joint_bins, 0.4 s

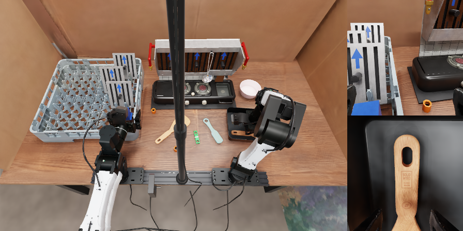R joints -23 94 52 -53 -2 -109, 226 -343 51, -3 4 -100, 100 -6 -3, 40. L joints -4 2 1 -4 6 0, 242 214 194, 98 -19 -8, -18 -98 2, 88. Camera -196 12 880, 52 1 -86, 1 -100 -1

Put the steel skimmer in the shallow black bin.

132 107 140 111 104 150 152 128 128 128 128 128 128 255
